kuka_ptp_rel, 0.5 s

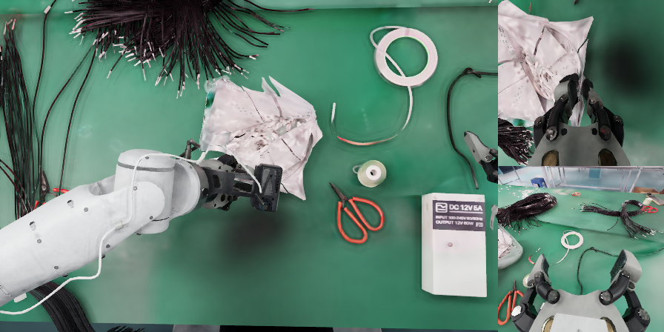R joints -98 -75 114 -113 -64 -30 29, 460 -343 175, 94 25 -25, 26 -97 0, 120. L joints 31 -48 -10 -100 58 -33 -34, 378 53 53, 13 -51 -85, -97 12 -23, 6. Camera 301 4 874, 13 5 -99, 1 -100 -5

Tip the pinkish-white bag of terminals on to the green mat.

L: PTP_REL {A1 0.14, A2 8.96, A3 -1.38, A4 -14.42, A5 -7.68, A6 2.57, A7 -7.11}
L: GRIP(0.0)
